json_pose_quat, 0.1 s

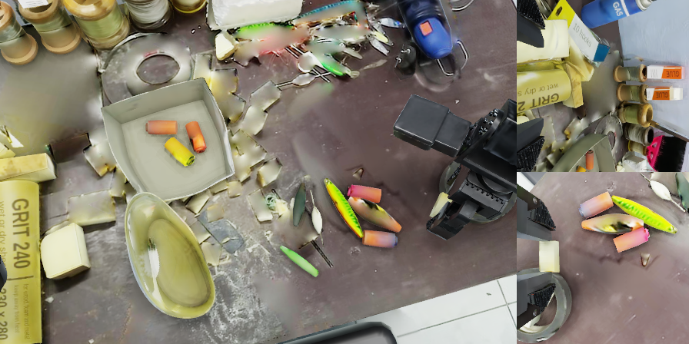R 267 -310 60, 0 1 -100, 70 -72 0, 37. L 374 331 144, 79 -22 -57, -26 -96 0, 82. Camera 167 -3 767, 30 -8 -95, -26 -97 0
{"right": {"position": [0.267, -0.310, 0.060], "rotation": [0.004, -0.926, -0.377, -0.004], "gripper": 0.037}, "left": {"position": [0.374, 0.331, 0.144], "rotation": [0.062, 0.878, -0.117, 0.461], "gripper": 0.082}}

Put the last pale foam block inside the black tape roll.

{"right": {"position": [0.268, -0.333, 0.057], "rotation": [-0.001, -0.957, -0.291, -0.002], "gripper": 0.027}}
